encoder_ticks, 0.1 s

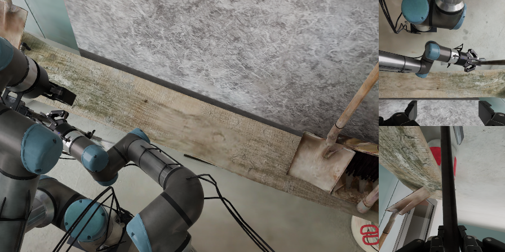R joints 155 -23 64 -199 -82 -17, 259 641 554, 27 89 -36, -95 19 -23, 23. L joints 84 -124 80 -58 -88 -6, 212 425 1028, 21 1 -98, 0 100 1, 87. Camera -78 -40 1994, 33 13 -94, 38 -93 0
3812,1782,2775,-217,1114,1850,23,2998,636,2962,1384,1042,1975,87

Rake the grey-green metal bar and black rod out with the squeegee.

3828,1925,2723,-372,1067,1742,0,2998,636,2962,1384,1042,1975,87
